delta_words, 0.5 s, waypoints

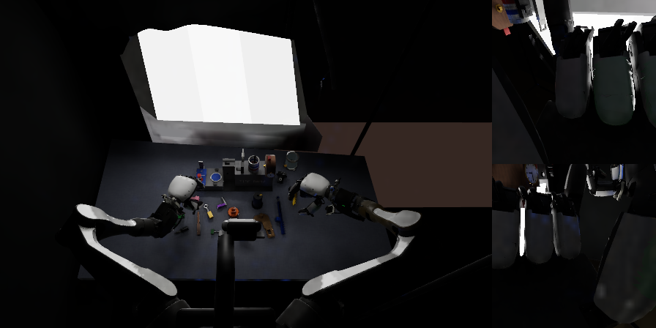R 202 998 507, -72 61 -34, 54 18 -82, 44, tips 29 108 71, 31 38 76, 19 75 5, 35 73 -7, 50 72 -24. L -160 1042 565, 84 52 17, 6 -39 92, 43, tips 39 -111 66, 38 -43 70, 19 -76 8, 34 -74 -5, 46 -74 -24. Camera 1137, 1 82 57, 100 -2 0

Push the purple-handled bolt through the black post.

R right 70 up 35 near 26 tipnear 4 ccw 12 tipright 12 close 16t501494499i500506499 L right 46 down 44 near 20 tipnear 19 ccw 30 tipleft 4 close 18t501508499i500493499
